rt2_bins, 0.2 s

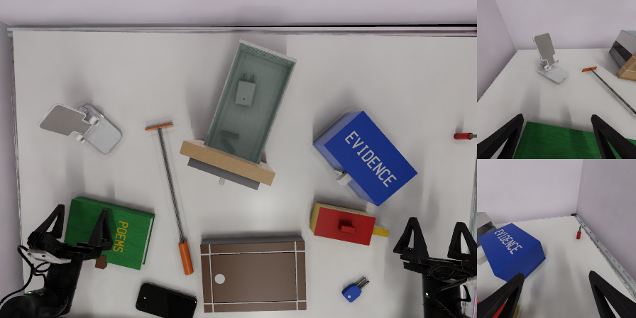R 362 -376 106, 95 -11 -30, -13 -99 -6, 94. L 373 363 74, 93 -10 -36, -10 -99 2, 94. Camera 537 8 599, -8 2 -100, 0 -100 -2

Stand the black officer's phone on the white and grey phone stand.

0 111 166 141 121 137 152 0 128 128 128 128 128 128 0
